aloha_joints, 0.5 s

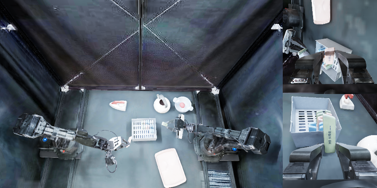R joints -33 -24 73 -38 -24 16, 117 -179 110, 24 83 -50, 97 -18 17, 20. L joints -9 -16 43 28 20 46, -26 75 174, 4 -72 -70, -18 68 -71, 20. Camera -211 -2 1252, 44 0 -90, 1 -100 1
[-0.156, -0.285, 0.752, 0.489, 0.349, 0.801, 0.33, -0.574, -0.420, 1.281, -0.659, -0.422, 0.284, 0.33]

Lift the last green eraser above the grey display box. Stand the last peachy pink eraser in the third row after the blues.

[-0.042, -0.254, 0.726, 0.346, 0.149, 0.632, 0.00, -0.788, -0.085, 1.184, -0.981, -0.971, 0.422, 0.00]
